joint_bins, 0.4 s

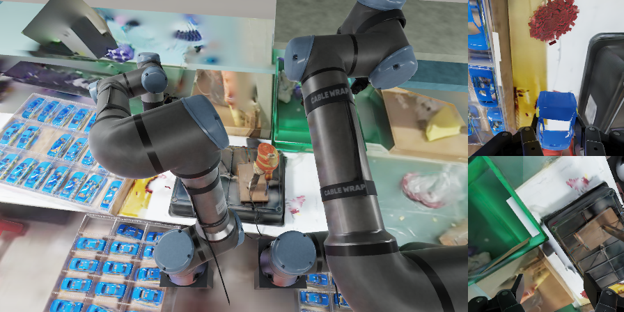R joints -84 -72 -94 -96 99 134, 395 -224 414, 13 16 -98, -79 62 0, 76. L joints -64 -104 -100 -92 105 29, 420 303 137, -49 5 -87, -12 -99 1, 46. Camera -136 -4 966, 51 0 -86, 1 -100 0

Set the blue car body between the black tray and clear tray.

128 128 128 128 128 128 221 129 126 121 138 128 128 17
